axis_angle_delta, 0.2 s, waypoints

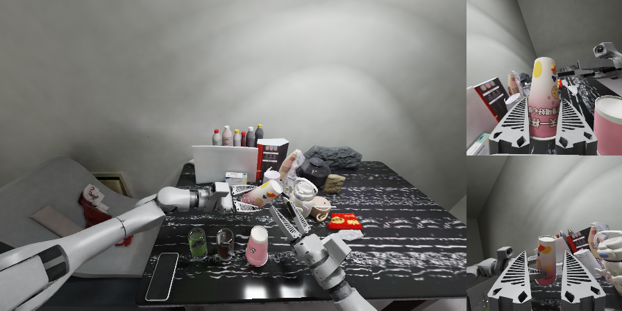R 453 -148 200, 84 46 29, 54 -76 -36, 92. L 533 -72 161, 25 -94 -24, -93 -17 -32, 82. Base. Camera 46 26 676, 84 0 -54, 0 -100 0

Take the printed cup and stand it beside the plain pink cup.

right position: 0.0 0.0 0.0; rotation: 0.04 -0.87 -0.50 0.5; gripper: 9.4
left position: -1.0 -0.6 0.2; rotation: -1.00 0.04 -0.09 2.8; gripper: 8.1
base: 0.0 0.0 0.0
